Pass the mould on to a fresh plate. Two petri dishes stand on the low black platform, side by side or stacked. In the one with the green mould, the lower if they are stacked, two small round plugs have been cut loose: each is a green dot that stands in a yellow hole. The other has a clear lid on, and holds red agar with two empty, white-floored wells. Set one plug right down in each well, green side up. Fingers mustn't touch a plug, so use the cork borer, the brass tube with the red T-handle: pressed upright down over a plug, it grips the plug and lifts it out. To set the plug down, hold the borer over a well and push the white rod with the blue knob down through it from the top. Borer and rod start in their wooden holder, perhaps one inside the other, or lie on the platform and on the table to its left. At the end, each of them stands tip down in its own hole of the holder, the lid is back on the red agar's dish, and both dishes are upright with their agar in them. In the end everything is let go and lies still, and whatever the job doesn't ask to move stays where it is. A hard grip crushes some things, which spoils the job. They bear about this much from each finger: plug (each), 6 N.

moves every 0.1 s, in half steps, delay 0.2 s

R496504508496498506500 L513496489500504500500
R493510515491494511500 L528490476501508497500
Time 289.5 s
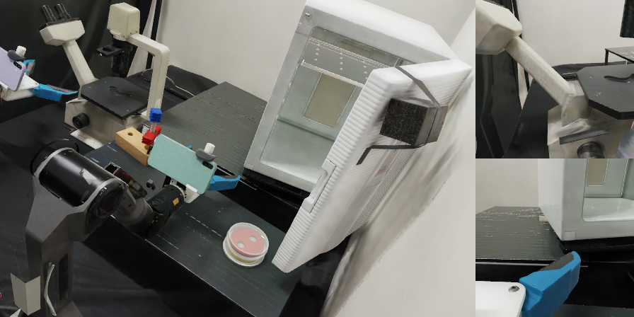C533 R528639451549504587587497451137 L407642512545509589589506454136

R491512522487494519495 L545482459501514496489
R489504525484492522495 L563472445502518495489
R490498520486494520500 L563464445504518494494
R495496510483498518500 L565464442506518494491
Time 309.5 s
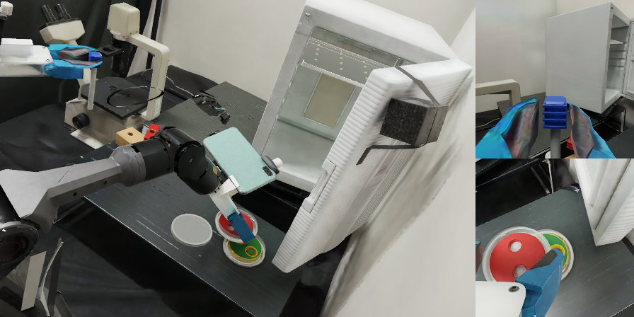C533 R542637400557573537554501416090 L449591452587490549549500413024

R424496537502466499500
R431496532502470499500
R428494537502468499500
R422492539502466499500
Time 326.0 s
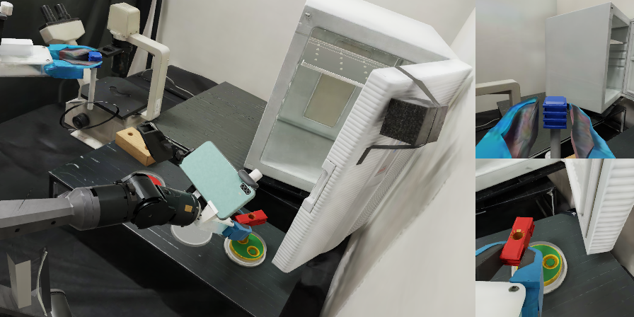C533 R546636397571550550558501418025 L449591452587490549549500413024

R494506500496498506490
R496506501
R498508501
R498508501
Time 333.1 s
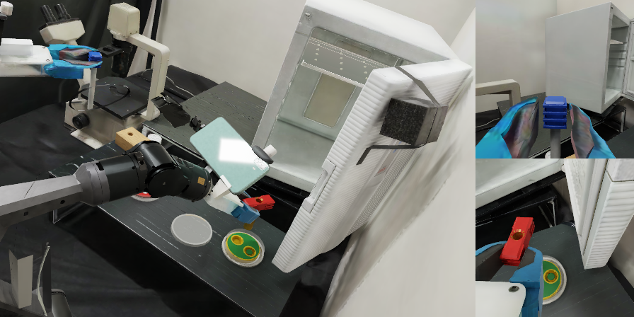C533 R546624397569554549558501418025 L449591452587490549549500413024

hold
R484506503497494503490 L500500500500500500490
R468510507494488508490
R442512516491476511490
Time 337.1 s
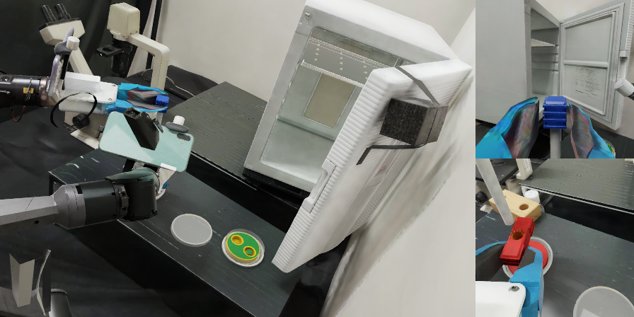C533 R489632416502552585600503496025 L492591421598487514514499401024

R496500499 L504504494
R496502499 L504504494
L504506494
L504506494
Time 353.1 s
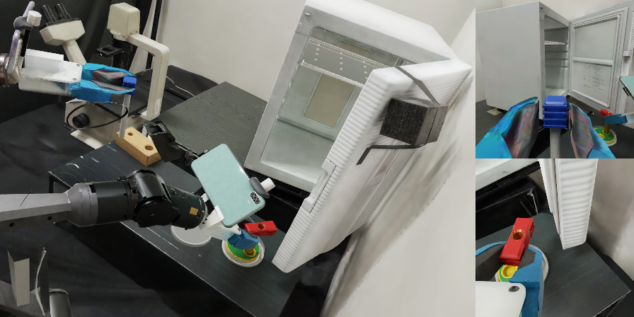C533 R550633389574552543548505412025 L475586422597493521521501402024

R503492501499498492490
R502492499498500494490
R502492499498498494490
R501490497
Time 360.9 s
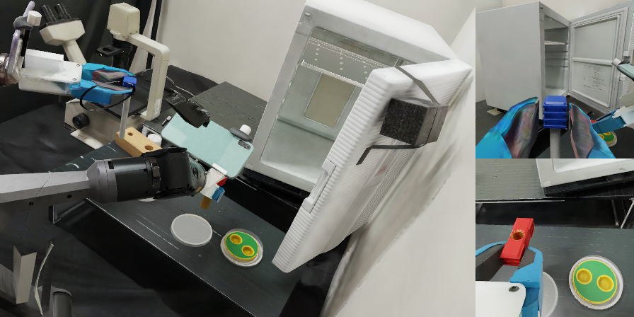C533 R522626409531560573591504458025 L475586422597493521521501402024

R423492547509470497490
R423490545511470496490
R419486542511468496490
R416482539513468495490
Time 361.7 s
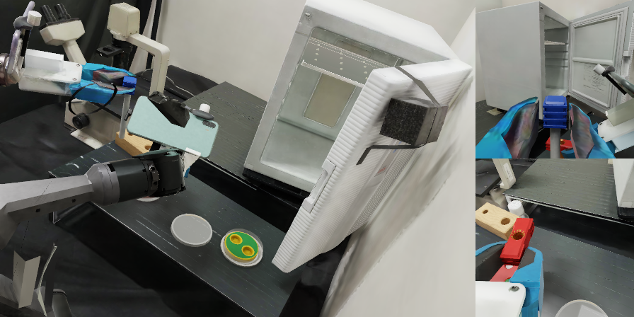C533 R498627422504555584600505492025 L475586422597493521521501402024

R463508517511488496490 L525500511
R487514511509496495490 L546498518
R499514509509500495490 L558498522499502498490
R503504508507502496490 L546496518
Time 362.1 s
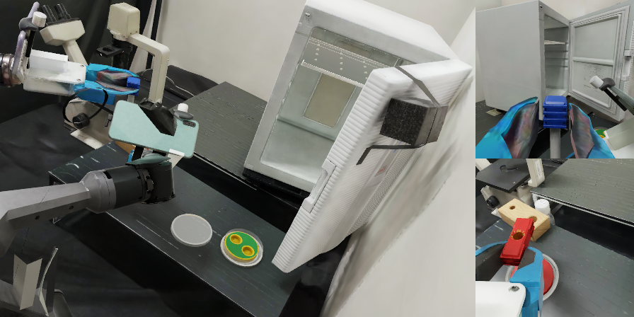C533 R487631425493552585600505505025 L478586423598493521521501402024

R503490508507502496490 L541498516
R502484506507502496490 L539492514501502497490
R502484506505502496490 L534488514
R502484506506502498490 L525498511
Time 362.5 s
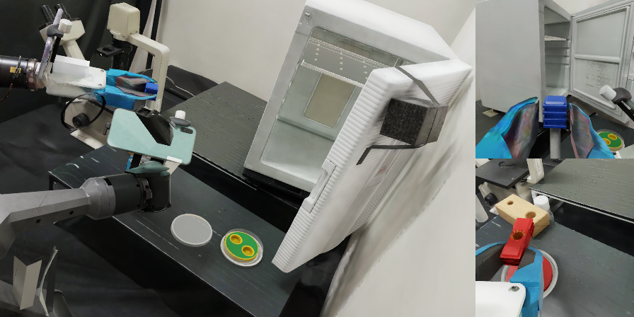C533 R487634425493551586600504505025 L486588427598495521521501402024

R502484506506502498490 L516504505
R503486503 L512506504
R501488502 L507506502
R500494500 L501506502
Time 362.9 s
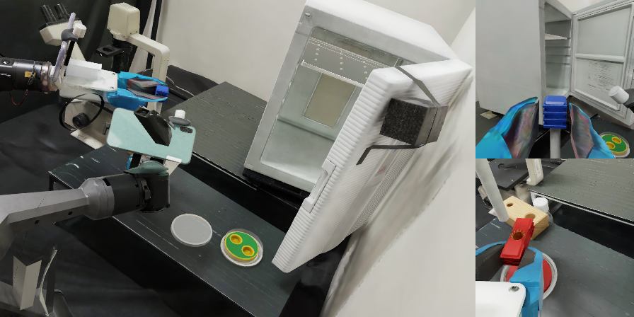C533 R487633426494550586600503505025 L491589428598495520520501402024

L498510501
L496518501
L496516501
L498510501
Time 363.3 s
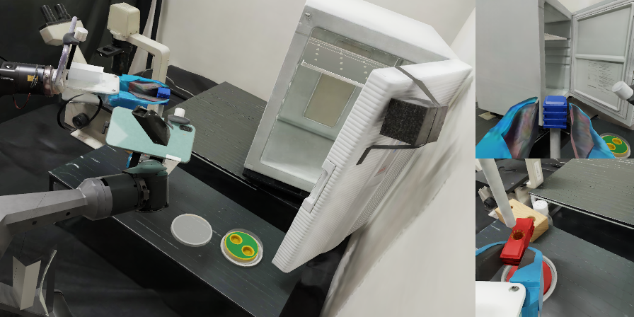C533 R487632426495549587600503505025 L491590428598494520520501402024

hold
hold
hold
hold
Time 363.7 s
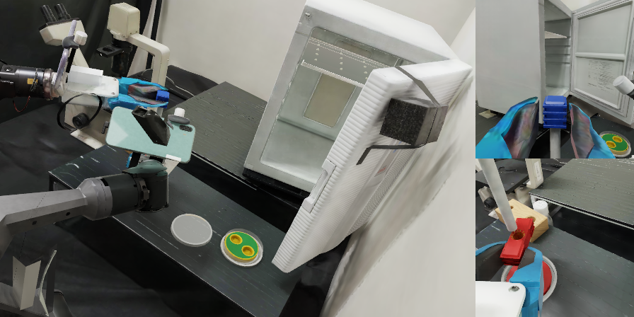C533 R487632426495549587600503505025 L491592428598494520520501402024

hold
hold
hold
hold
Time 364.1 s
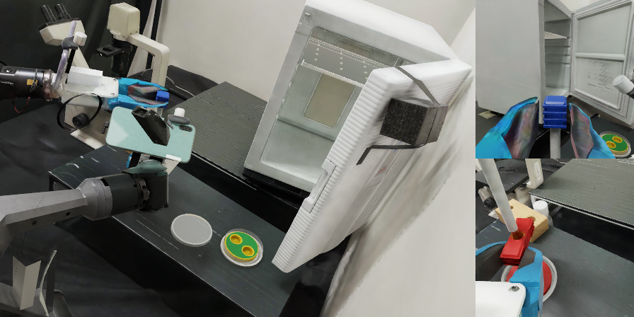C533 R487632426495549587600503505025 L491592428598493520520501402024

hold
R498502501 L499502503
R499502503 L499504503500502500490
R501506502 L499508503499502503490
R501510502502500499490 L501512502
R503510501 L502518499498502505490
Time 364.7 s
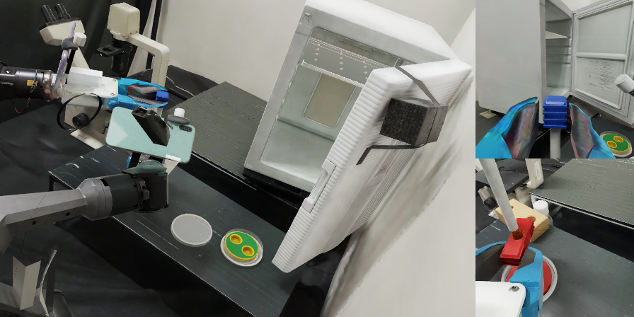C533 R487633426495549587600503505025 L491592429598493520520501402024

R503506501 L502522499
L502526499
L504532499
L504534501
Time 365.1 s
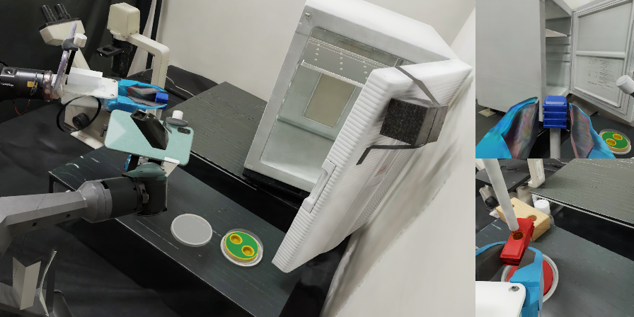C533 R487634426494548587600503506025 L491594429598494519519500402024

L504534501
L503542501
R503498501 L503550503
R503498501 L505552502
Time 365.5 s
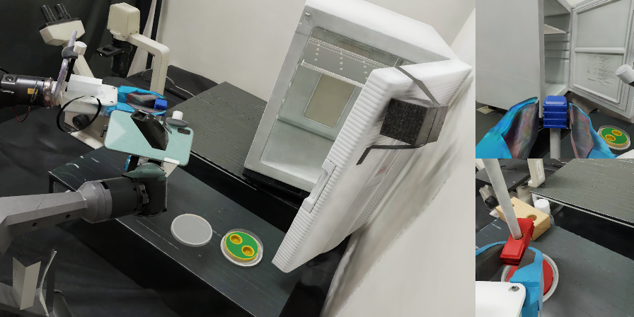C533 R487634426494548587600503506025 L491598429598494519519500402024

R503498501 L503544503
L503534501
L503520501
L500516500
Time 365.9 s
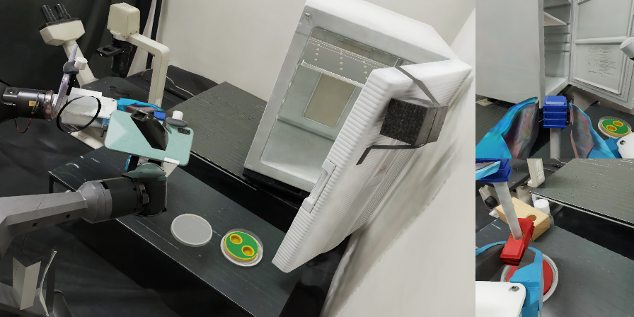C533 R487634426494548587600503505025 L492605429598495519519500402024

L500516500
L502520499500500500490
L503526501
L503526501
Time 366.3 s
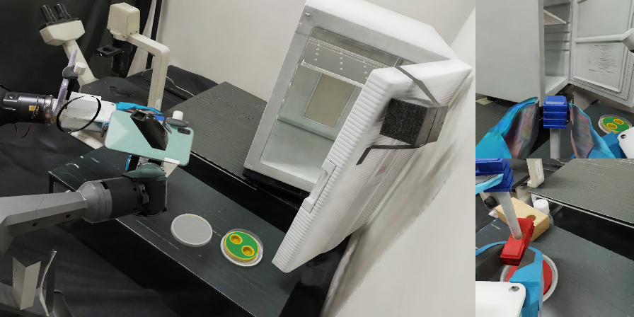C533 R487634426494548587600503505025 L491607429598495519519500402024

L503516501
L500508500
hold
hold
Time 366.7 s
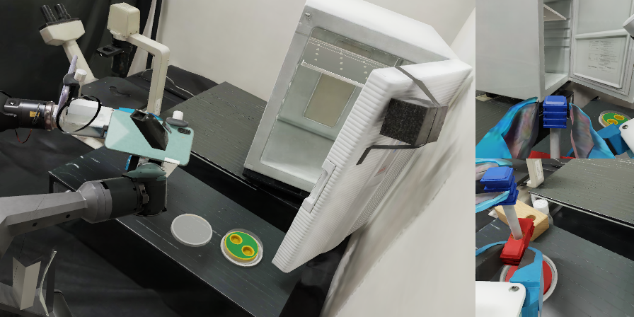C533 R487634426494548587600502505025 L492611429598495519519500402024

hold
L500504500
L500506500
L500510500
L500516500
L502520499
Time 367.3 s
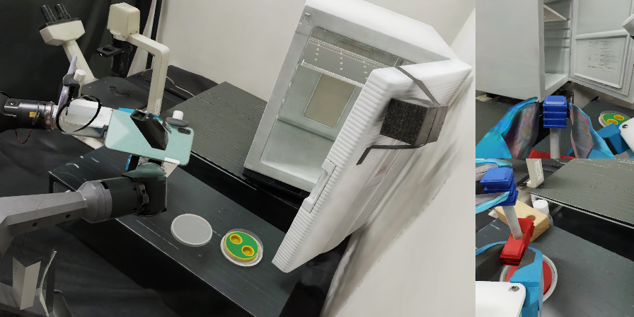C533 R487634426494548587600502505025 L492611429598495519519500402024

L502522499
L502522499
L502520499
L502520499
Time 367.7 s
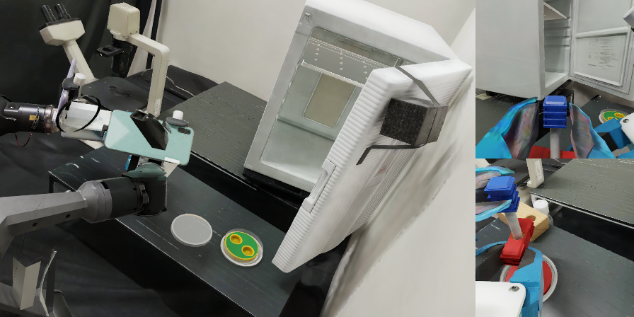C533 R487634426494548587600502505025 L492613429598495519519500402024

L502522499
L502528499
L503534501
L503536501
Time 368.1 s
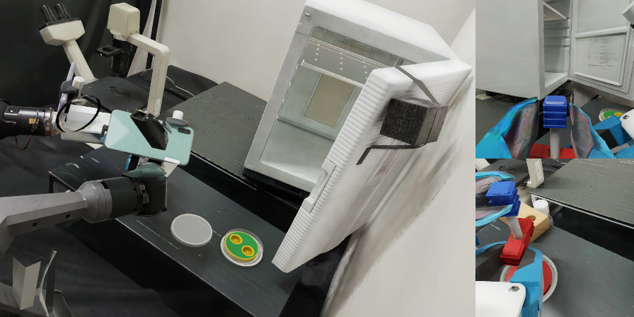C533 R487634426494548587600502505025 L491614429598493519519500402024

L502532499
L502526499
L503520501
L504512501
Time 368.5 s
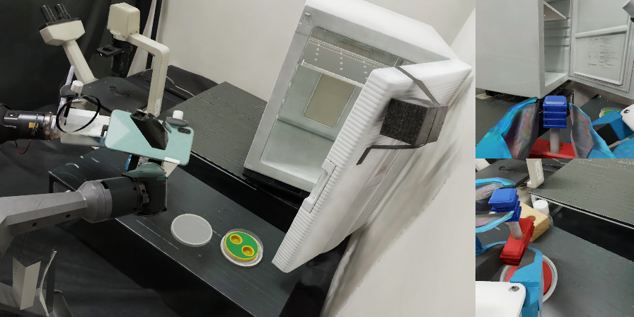C533 R487634426494548587600502505025 L491616429598492519519500402024

L504502501
L504502501
L502504499
L501504497
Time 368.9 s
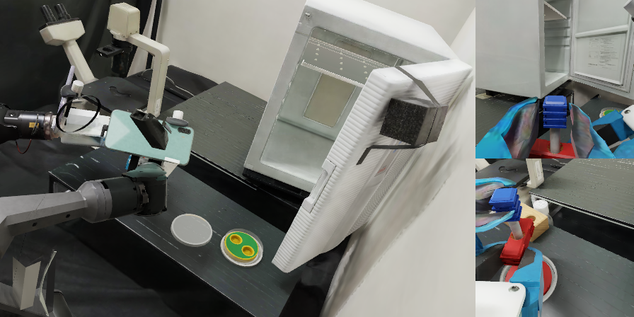C533 R487634426494548587600502505025 L492616429598493519519500402024

L501504497
L501504497
hold
L499504498
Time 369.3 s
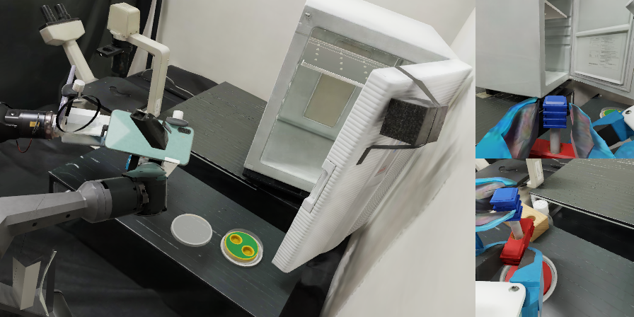C533 R487634426494548587600502505025 L492616429598493519519500402024

hold
hold
hold
hold
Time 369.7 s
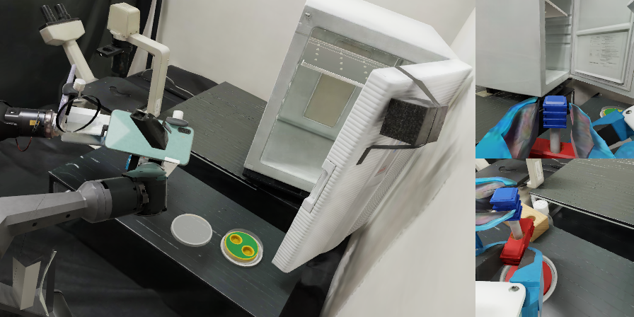C533 R487634426494548587600502505025 L492616429598495519519500402024

R500498500 L502498499
R500494500 L502494499
R500490500 L502482499499500498490
R500486500 L500470500
R500486500 L500454500502500495490
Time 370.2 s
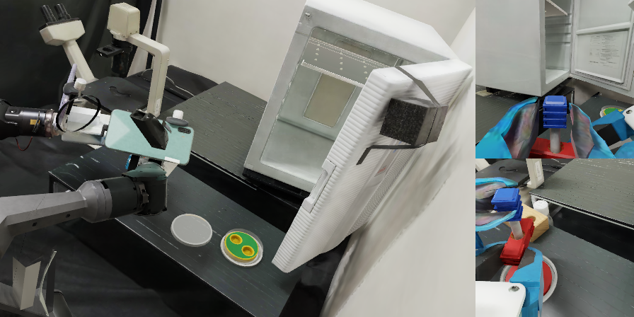C533 R487633426494548588600502505025 L492616429598496519519500402024

R499486498 L500440500504500492490
R501486497 L500428500503500490490
R501490497 L499418498504500488490
R501492496 L497408497504500486490
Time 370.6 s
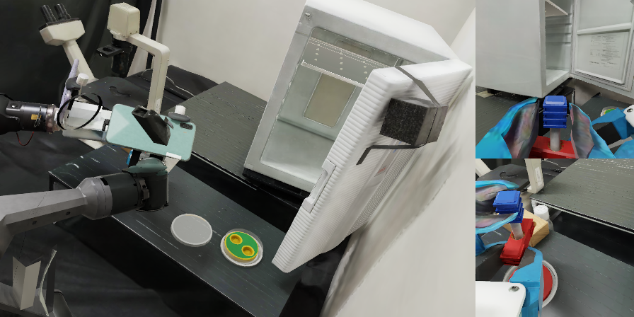C533 R487630427494547588600504504025 L492613430598497519519501402024

R500496494 L494400496503500484490
R500500494496498495490 L494392494502500482490
R501502491494498496490 L491382492502500480490
R501506491494496494490 L489372493501502478490
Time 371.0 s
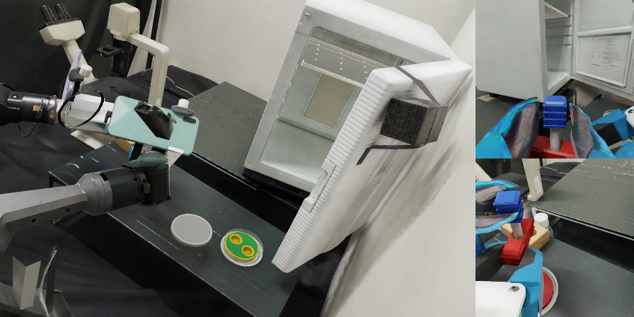C533 R487626428495545589600505503025 L493609430598498520520503402024

R499508490493496492490 L487362492500502477490
R501516489492494490490 L487374492498502475490
R500522487492494488490 L486368490497502473490
R500526487490494489490 L484362491499502471490
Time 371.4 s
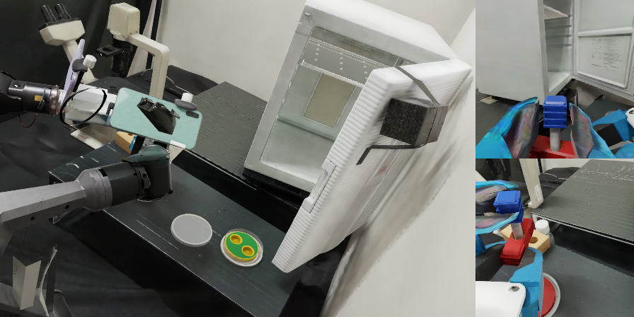C533 R487621428495543590600508502025 L493605431598501520520505402024

R500526487490494489490 L484358491499502471490
R499530485490494489490 L484362491498502469490
R501534485488494489490 L482360489498502469490
R499536485488494489490 L482358489497504467490
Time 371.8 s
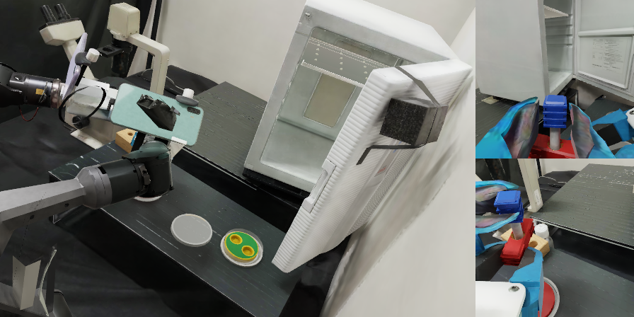C533 R488619429496542591600507501025 L494602431598504521521505402024

R499536484488492489490 L482354489499504466490
R499538484488492489490 L481358487498504465490
R497540484488492489490 L480354486498504465490
R497544484486492490490 L480358486498504465490
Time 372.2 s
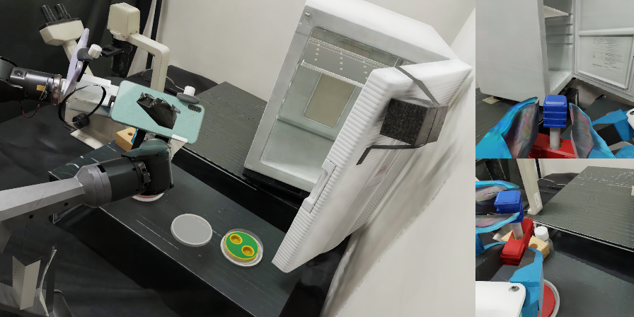C533 R488617429496542591600508501025 L494601431598505521520506402024

R497544484486492490490 L480354486498504465490
R497544484486492490490 L480354486498504463490
R495546485486492490490 L480358486498504463490
R495544485488492489490 L480356486500504462490
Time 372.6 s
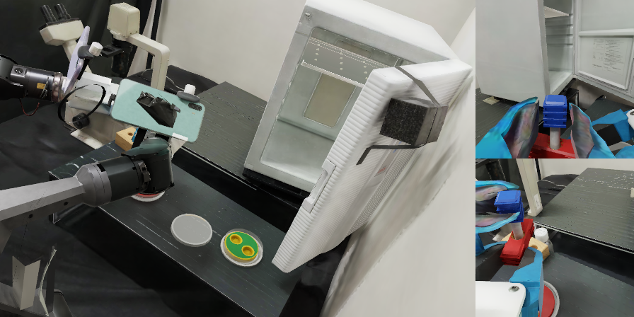C533 R488617429496541591600507501025 L494600431598506521521505402024

R495538487489492491490 L480354486502504461490
R496532489492494494490 L480348486504504461490
R492530490493494498490 L481346487504504461490
R491520492494496502490 L482366489505504466490
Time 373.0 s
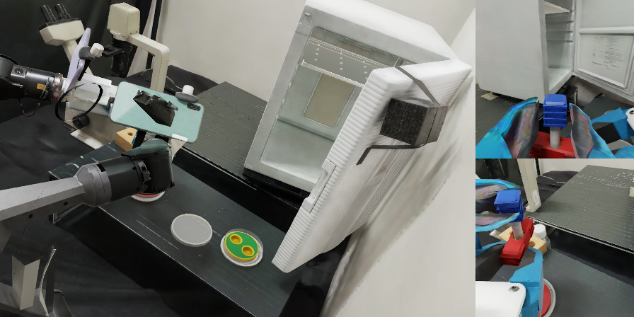C533 R489619428497544590600502502025 L494600430598506521521502402024

R489490504501500510490 L492444496507502485490
R503466514509506508490 L513532500500500506490
R517460518512510504490 L527580504498500518490
R516466516510510503490 L528588503496500520490
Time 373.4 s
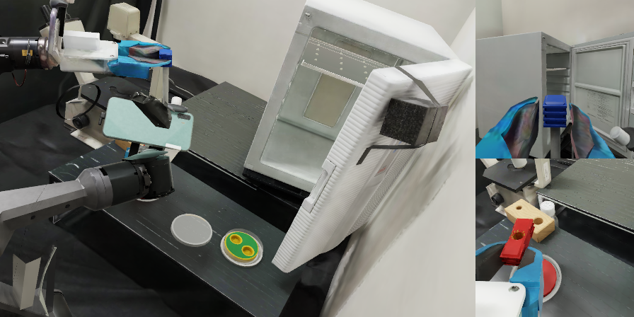C533 R485628424492552585600501509025 L489569429596480519520501402024

R513476513507508502490 L528588503496500520490
R509486508504504501490 L528588503496500520490
R503494503 L527582504496500518490
L520564504497500516490
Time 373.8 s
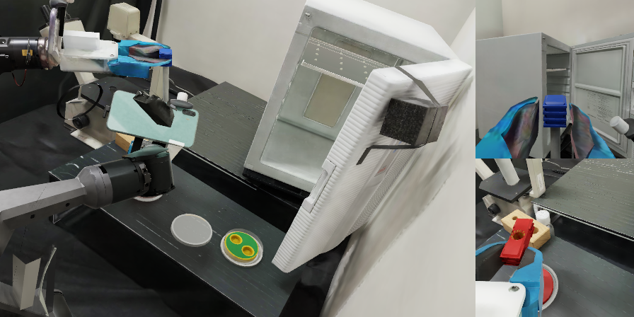C533 R487624426494549587600502505025 L489570429596481519520501402024

L511534501499500509490
L502508499
L497492499
L497492497
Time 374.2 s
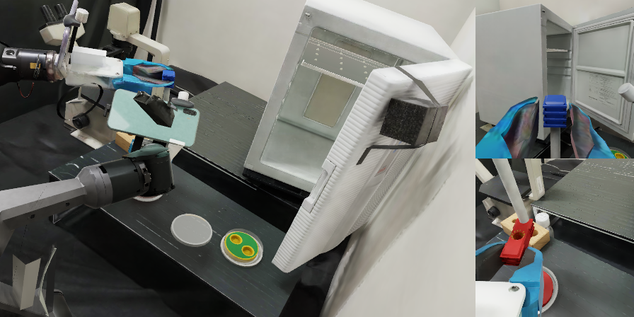C533 R487623426495548588600503505025 L492580430597489520520501402024

L497492499
L497492499
L497492499
L497492499
L497492499
L497494499
L497494499
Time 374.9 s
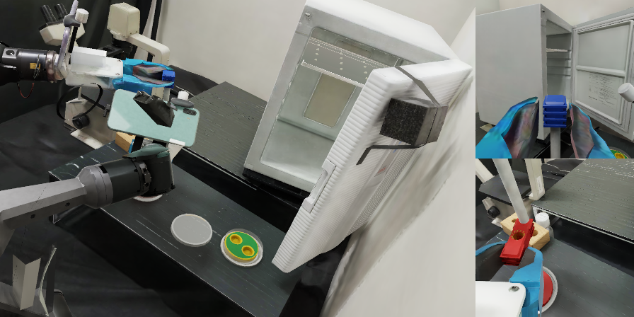C533 R487623426495548588600502505025 L492580430597489520520501402024

L497496499
L497496499
hold
hold
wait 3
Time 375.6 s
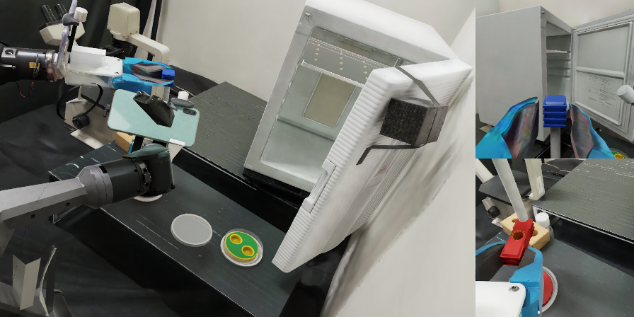C533 R487623426495548588600502505025 L492580430597489520520501402024

hold
R499500498502504499490 L494506515500498500490
R499498498504506499490 L488510532500496500490
R501496496506510500490 L478516554499494503490
R501494496508514499490 L470520572499492503490
R503494497509514501490 L471518565499492503490
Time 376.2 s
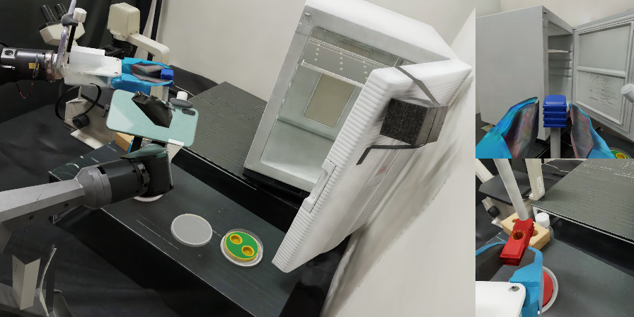C533 R487623426495547588600502504025 L491581432597489520521501402024

R503492497509516501490 L471524563499490503490
R504492494511516501490 L468530566497488503490
R505492496508516499490 L472526554497490503490
R506494494508516499490 L471532556497486503490
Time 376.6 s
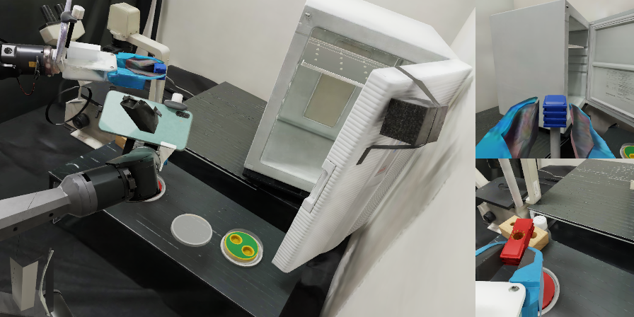C533 R486623426500544590600502499025 L485584444596490526526501404024

R506492494508516499490 L468540560498482505490
R509494495508514499490 L471536550499484504490
R511494494508514497490 L469540553498482505490
R511494494508512497490 L469540551499482504490
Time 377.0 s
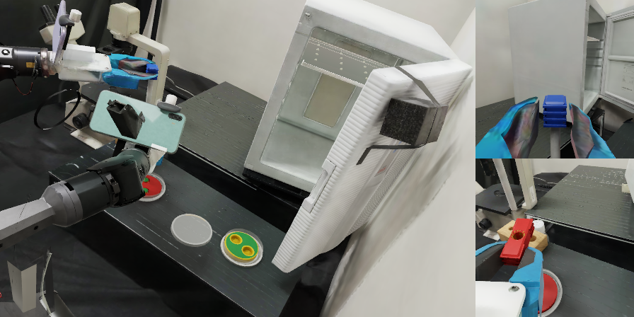C533 R485622425506540591600502493025 L480590452594493533533500406024

R511492494508512497490 L469538551499480504490
R511494496506510498490 L478524535499486503490
R511492496506510498490 L482522529501490502490
R511492496506510498490 L485520524500492500490
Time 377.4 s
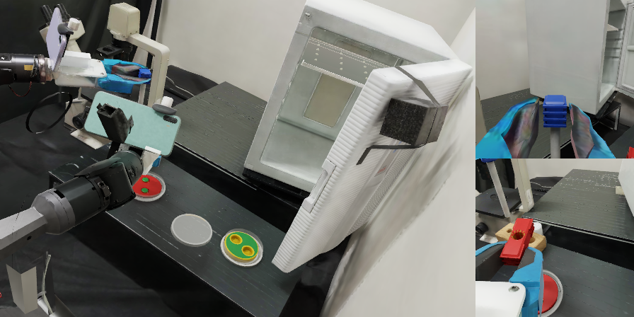C533 R485622425510538592599502489025 L476597459591497542542500409024

R511492494506510498490 L486522522501492502490
R509492497506508498490 L488522521501492502490
R508494497504506499490 L491516516501494502490
R508494497504506499490 L494514513
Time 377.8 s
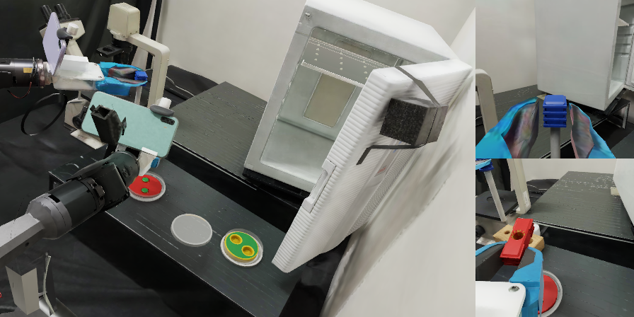C533 R485622425513537592599502486025 L473600462589497546546500411024

R508494497504506499490 L497516510
R506492498504506499490 L498520507
R504494499504504499490 L500522506
R502496499 L502522506
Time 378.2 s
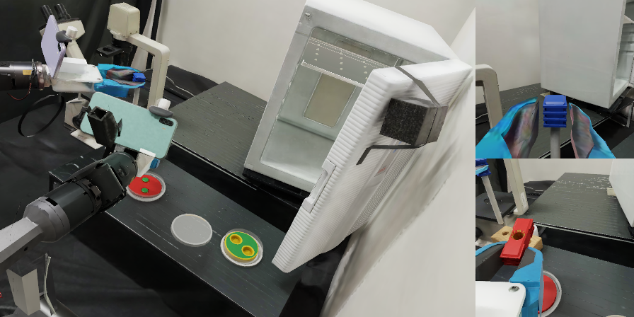C533 R486621424515536592599502483025 L472602463588497547547501412024

L502518506
L502516506
L504514507
L504514507
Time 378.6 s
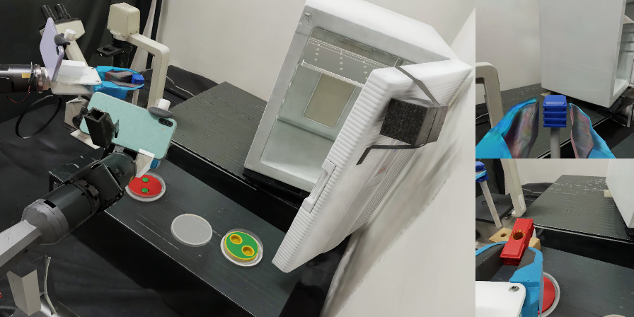C533 R486621424516534592598502482025 L472603463588496547547501412024

L504514507
L504514507
L504512505
L501508504
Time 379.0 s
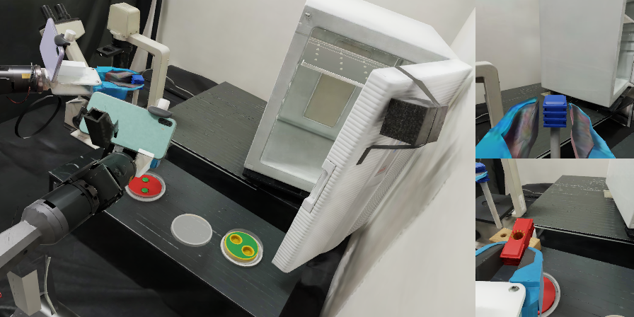C533 R486621424516534593598502482025 L472604464588497547547501412024

hold
hold
hold
hold
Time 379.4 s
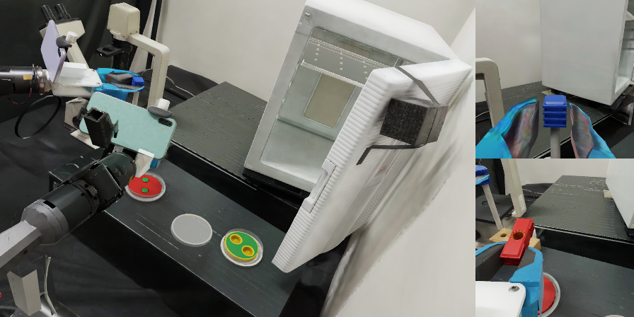C533 R486621424516534593598502482025 L472605464588498548548501412024

L500502500
L499506498
L497512499
L497518497
L497520499
L497520499
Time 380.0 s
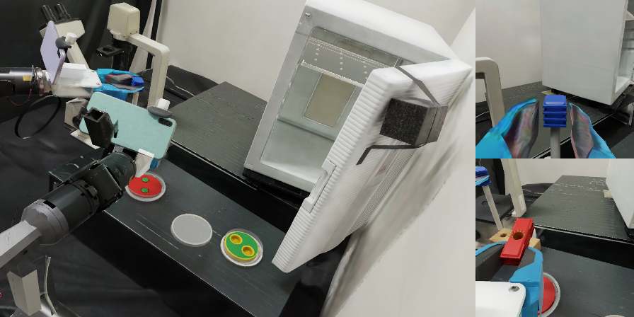C533 R486621424516534593598502482025 L472606464588497548548501412024

L500518500
L500518500
L500518500
L499518498
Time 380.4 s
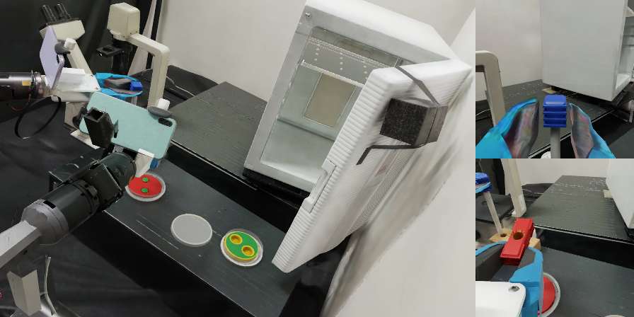C533 R486621424516534593598502482025 L472609464588497548548501412024

L502522499
L502524499
L502524499
L503528501
